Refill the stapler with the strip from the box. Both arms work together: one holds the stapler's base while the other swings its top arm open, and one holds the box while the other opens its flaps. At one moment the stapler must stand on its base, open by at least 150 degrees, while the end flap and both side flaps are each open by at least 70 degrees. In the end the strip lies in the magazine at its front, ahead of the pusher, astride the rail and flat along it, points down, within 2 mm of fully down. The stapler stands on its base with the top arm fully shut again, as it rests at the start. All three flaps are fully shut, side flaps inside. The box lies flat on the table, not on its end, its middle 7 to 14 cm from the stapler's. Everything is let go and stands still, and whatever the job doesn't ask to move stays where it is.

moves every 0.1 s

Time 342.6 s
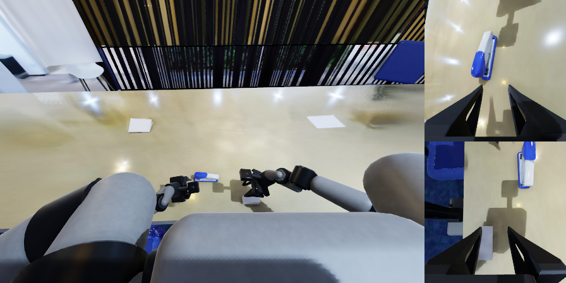C547 R533654319441581499500501600049e612577255 L474658327551571549515548414047e412571245

R478493516500499508500 L486497503489508488500
R477493517501500508500 L489499505488507488500
R471493518501500509500 L494499511490506488500
R467495517500500509500 L499499513491506488500
R472496513500500507500 L501499511494504491500
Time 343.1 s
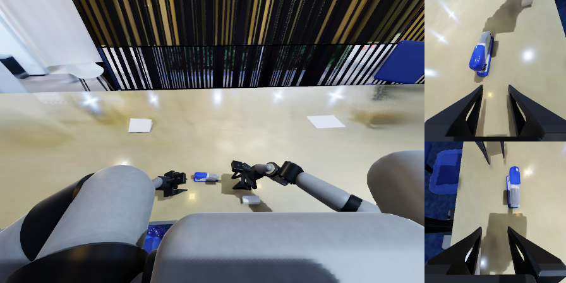C547 R521652327431572500501501600049e604586258 L469659330569567528512527405047e414574249

R471495513501499507500 L502498512494504492500
R468498512501499508500 L502499512493505490500
R467497512501499508500 L501498514494504490500
R466496512500499507500 L502498514494504490500
R467496513500499507500 L503498514493505490500
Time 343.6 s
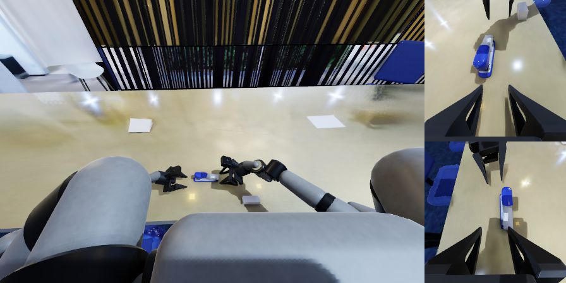C547 R506652334423564500501501600049e594593263 L468661334580558513507512401047e421582255

R468495512501499507500 L502497514494504491500
R479497507501499505500 L504494511497503494500
R484498506500499504500 L504495508498502495500
R485499506500499503500 L503497507497503495500
R484497506501500503500 L501498507497502495500
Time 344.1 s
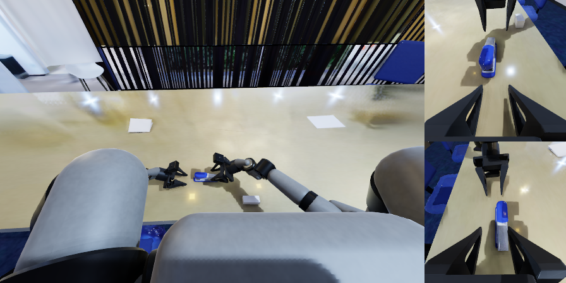C547 R497652337418558500501501600049e586597266 L468662337586551504503503400047e427587262

R486495505501500503500 L503496507499502495500
R488498504 L503496506499502496500
R490499504501499502500 L502496505499501497500
R491497504 L502496505499501497500
R492497504501500502500 L501496505499502497500
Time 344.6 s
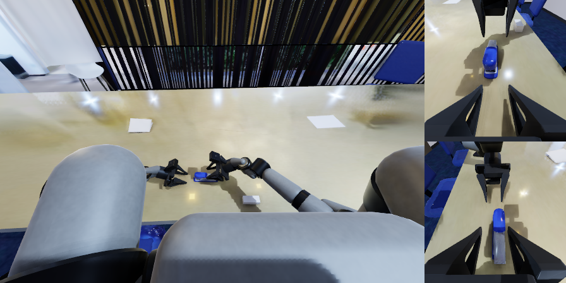C547 R492652339416555500501501600049e582598267 L468662339588547501501499400047e431589266

R492498503 L502496504499502497500
R493499502500500502500 L503496504
R496499502 L502496503
R498498501 L501497502
R499498500 L501497501
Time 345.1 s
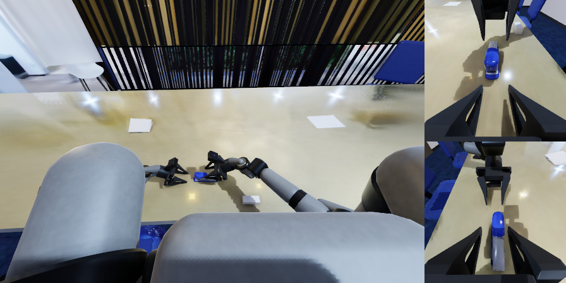C547 R490652340415553500501501600049e581599268 L468662340589545500501498400047e433589268

R499498500 L501497501
R499498500 L501497501
L501498501
hold
hold
hold
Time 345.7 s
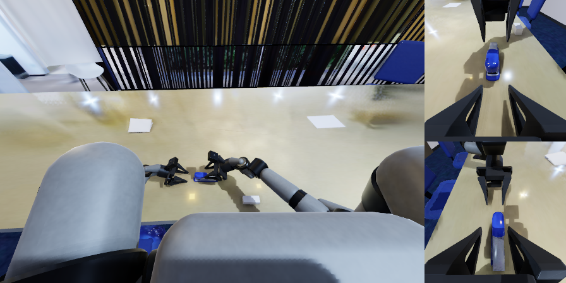C547 R490652340415553500501501600049e581599268 L469661341589545500500499400047e433589269

hold
R490506503 L510504502500501500508
R482511505500501500500 L519508505500502500508
R481511506500502500500 L524508505500502500505
R486505505 L517504504
R491507503 L511505502
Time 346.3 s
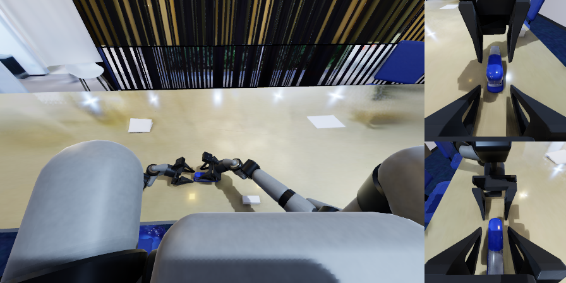C547 R483656342415553501502501600049e574601270 L476664342590544497498499400054e438591272

R494509502 L509508500
R495509502501501499500 L510507500e506499507
R496505502 L508503501e504497506
R497504501 L504501502
R497506500 L502501502
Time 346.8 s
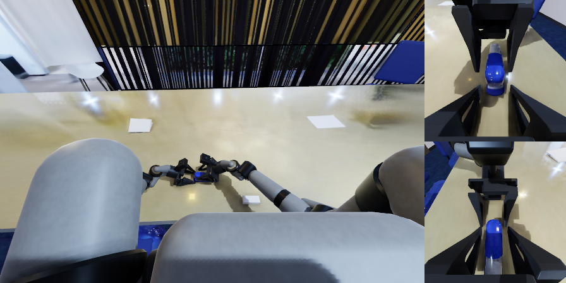C547 R481659342415553502502500600049e571601271 L479666342589545498498499400054e440591274

R497508500 L504502501
R497507500 L505502501
R498505501 L503502500
R499503501 L502502500
hold
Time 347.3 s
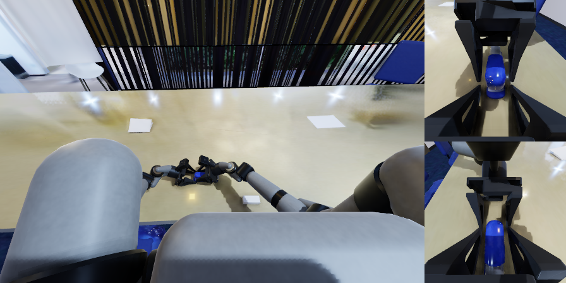C547 R480662342415553501502500600049e569601272 L480667342590544498498499400054e440591274

hold
hold
hold
hold
hold
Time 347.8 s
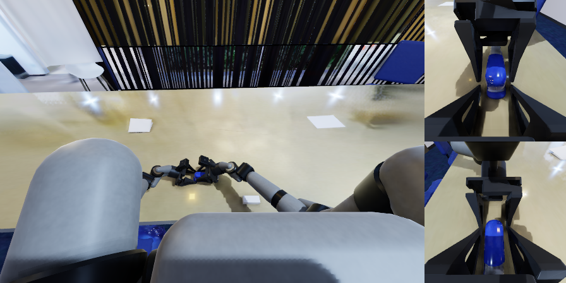C547 R480662342415553502502500600049e569601272 L480667343589545498498499400054e441591274

hold
hold
R501499500500500500495 L500499499500501500495
R501499500500500500495 L499499499499501500495
R500499500500500500492 L500500498499501500492
R500499500500500500492 L500499498499501500492
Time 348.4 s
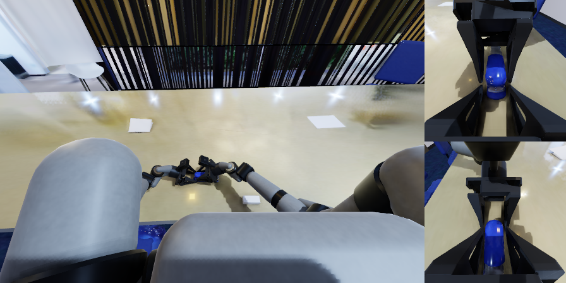C547 R480662342415553502502500600039e569601272 L480667343589545498498499400045e441591275

R500499500500500500492 L499499498500501500492
R500499500500500500492 L499498500500501500492
R501499500500500500492 L500499499500501500492
R500499500500500500492 L500500498499501500492
R500499500500500500492 L499499499500500500492
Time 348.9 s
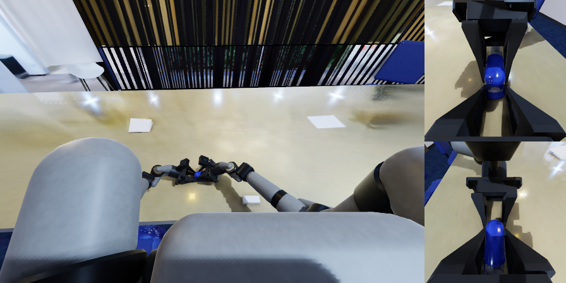C547 R480662342415553502502500600030e569601272 L480667343589545497497499400035e441591275

R500499500500500500495 L500499499500500500495
R500499500500500500495 L500498501500500500495
R500499500500500500506 L499497502501500500506
L500498501
hold
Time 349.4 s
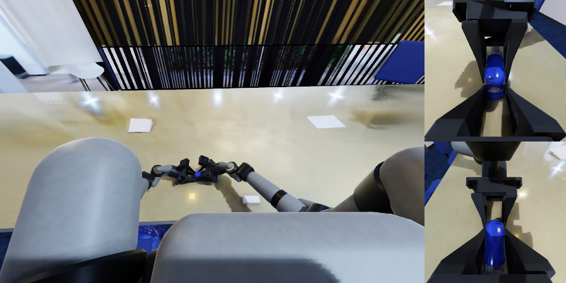C547 R480662342415553502502500600030e569601272 L480667343589545497497499400035e441591275

R503491500
R505483500500500501500
R511474500
R517470499499500502500
R523471499
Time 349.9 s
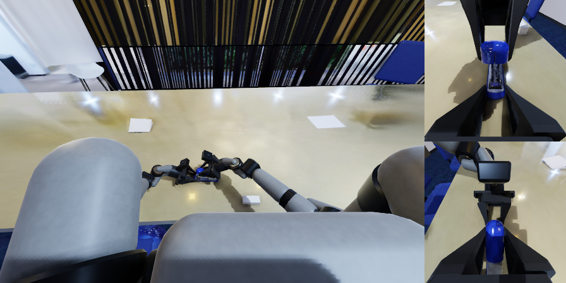C547 R484651342414551503503499600030e576600269 L480667343589545497497499400035e441591275

R527475498499499501500
R532482498499500501500
R536486498
R539493499499500501500
R539498499
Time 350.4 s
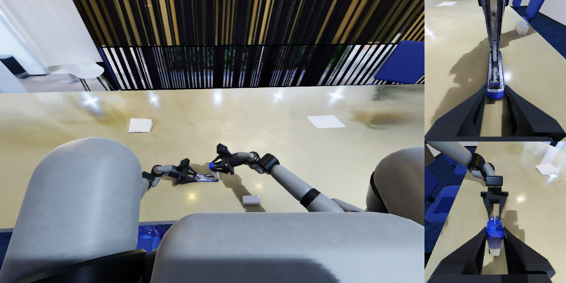C547 R499641342412547502502500600030e587597266 L481667343589545497497499400035e441591275

R539504498500501501500
R541511498
R540519497499500500500
R538525497
R535533497497501499500
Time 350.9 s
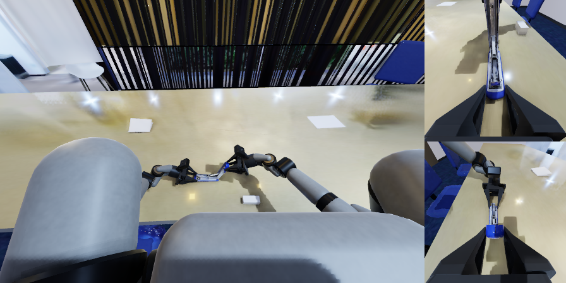C547 R515644343410543502501497600031e593595262 L481667343589545497497499400035e441591275

R530535495497502499500
R518528493497501499500
R508520494
R504518496499499501500
R505519496
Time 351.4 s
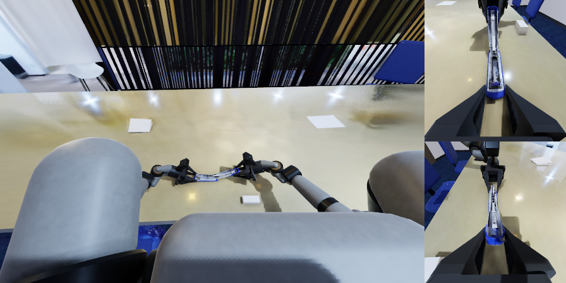C547 R525656342410544503503499600031e591596262 L480667343589545497497499400035e441591275

R503515497
R501509498
R500508498
R499507498500500501500
R499508498
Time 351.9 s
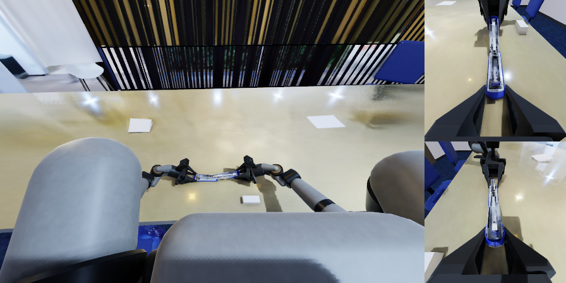C547 R526661342410543503503499600031e589598263 L480667343589545497497499400035e441591275

R499508498
R499509498
R499507498
R498503499
hold
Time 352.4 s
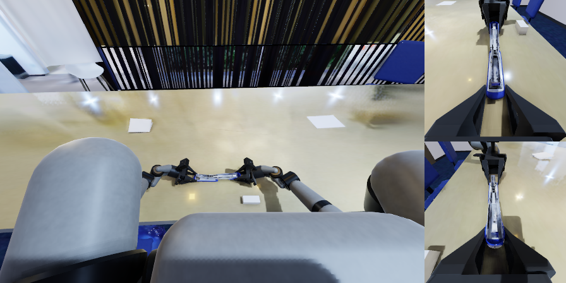C547 R526664342410543504504500600030e587598264 L480667343589545497497499400035e441591275

hold
hold
R498500499
hold
R498499499
hold
R499498500
R499498500
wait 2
R499495500
R498491500
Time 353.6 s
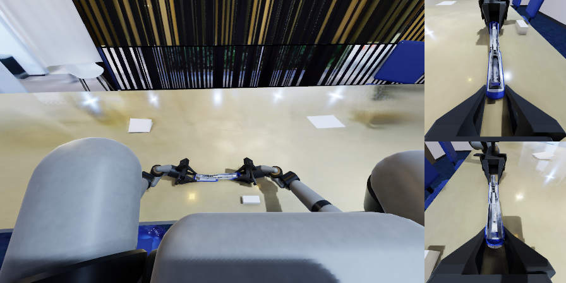C547 R526663342410543503503499600030e587598264 L480667343589545497497499400035e441591275

R499492499
R500496499
hold
R501501498
hold
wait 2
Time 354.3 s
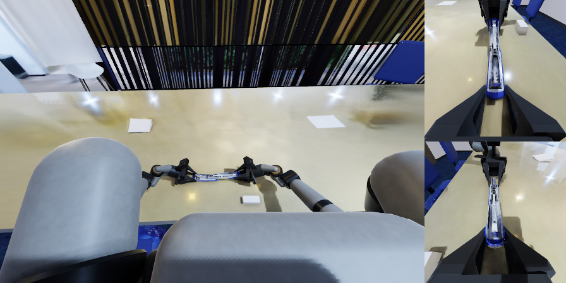C547 R526662342410543503503499600030e588598263 L480667343589545497497499400035e441591275

hold
hold
hold
R500500499499500500490 L501499500500500500490
R500499500
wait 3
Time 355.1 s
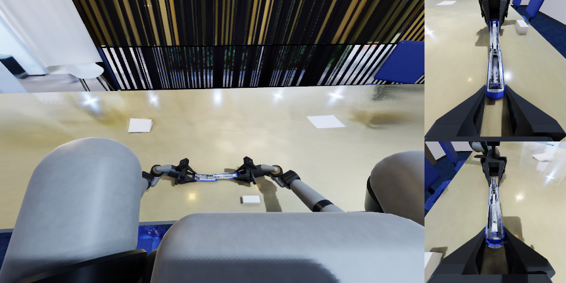C547 R526662342410543503503500600030e588598263 L480667343589545497497499400034e440591275

R500499500500500499490 L499499500500500501490
R500499500500500497490 L499499500500500502490
R500498501501500496490 L500500500500500503490
R501499501501500495490 L500500500500500503490
R501499501500499497490
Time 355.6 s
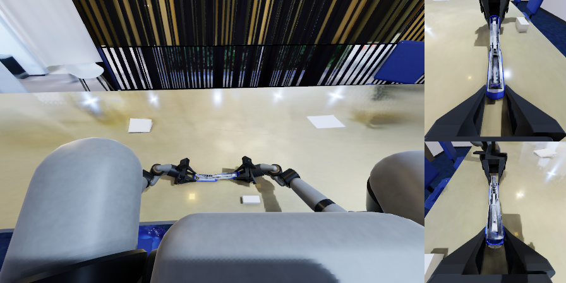C547 R525661341412547503503500600030e590597263 L479667343587548497497499400034e439590274

hold
hold
hold
hold
hold
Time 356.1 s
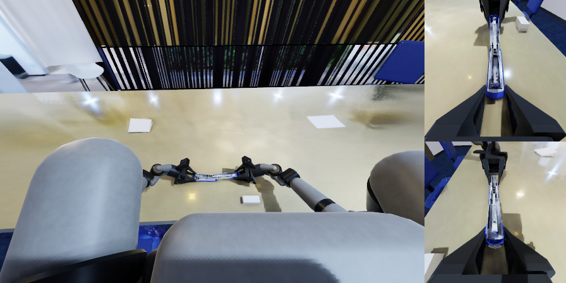C547 R525662341412547503503500600030e590597263 L479667343587549497497499400034e438590274

hold
hold
R500500500501500499521 L501499500500500501522
R500500499501500500521 L500499500500500501522
R501499501500501500514 L499499500500500500515
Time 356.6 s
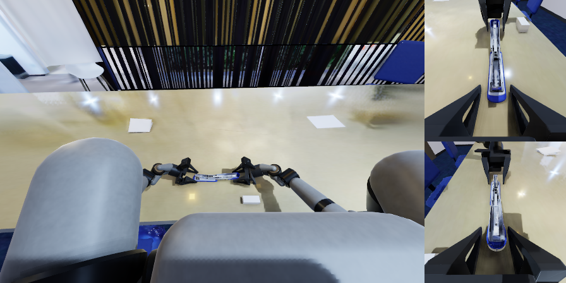C547 R525662341412548501502501600049e590597263 L480666343587549497496500400054e438590273

R502498504 L497501499
R502498503 L498501499
R501499502
hold
R501499501
hold
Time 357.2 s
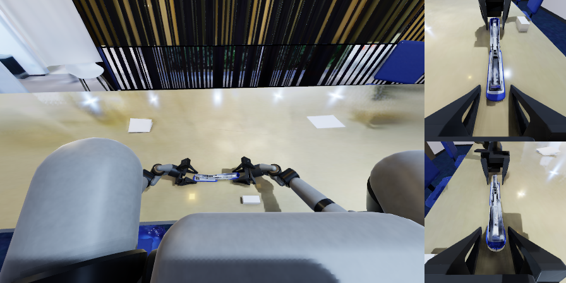C547 R525662341412548502502500600049e590597262 L480667343587549497497499400054e437589273

R509488500 L488482494500500501500
R518477500 L477465487500500502500
R521479497 L480473477500499505500
R519486493 L494487470500498507500
R514488488 L509493461498499505500
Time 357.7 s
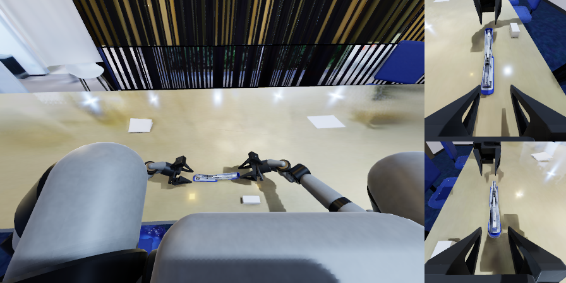C547 R532653340412548503503499600049e598593259 L477655334584554498497501400054e422578263

R509493490 L508497470498499502500
R511497488 L507496479499499504500
R511496483 L515495479500498505500
R513497479500499500500 L525491474500500505500
R510499487 L512496484500500504500
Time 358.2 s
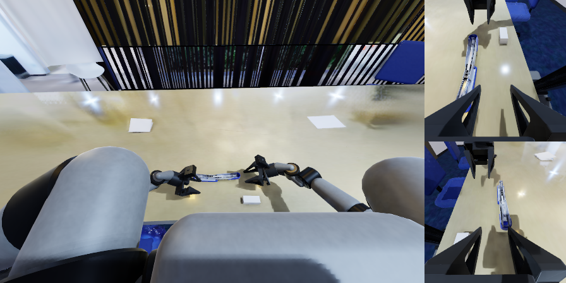C547 R537651333412548501502501600049e604589254 L487652322582558498498499400054e416571258

R509498488 L514501492500500503500
R508495485 L524505496501499504500
R511497481 L537501494501500503500
R508499485 L529498496
R509500486 L524499500501500502500
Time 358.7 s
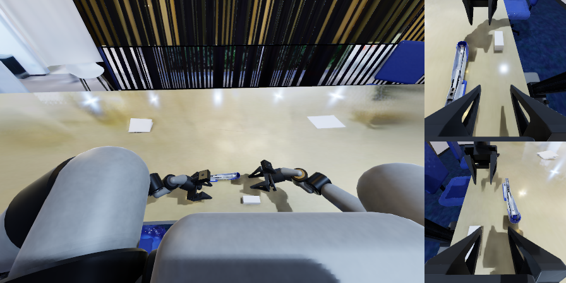C547 R541650327413549501502501600049e608586249 L499653318580561497498498400054e417573258

R511499485501499501500 L529502499501499504500
R514501483 L539499496501500503500
R509501487 L530497497
R509502488 L525499500502500502500
R511502487 L529502499501499504500
